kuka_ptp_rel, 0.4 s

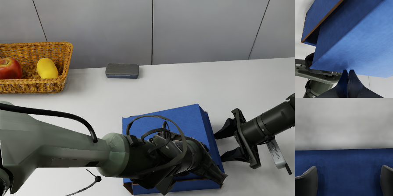R joints -4 116 -43 67 45 28, 272 -174 37, 0 67 -74, -100 0 0, 63. L joints -70 105 -56 -94 -15 -101, 222 -93 117, 47 -53 -70, 74 67 0, 0. Camera -85 41 652, 66 -3 -75, -5 -100 0

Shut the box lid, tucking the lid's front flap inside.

R: GRIP(64.2)
L: PTP_REL {A1 -0.58, A2 6.25, A3 -3.27, A4 -0.91, A5 -0.60, A6 -0.68}
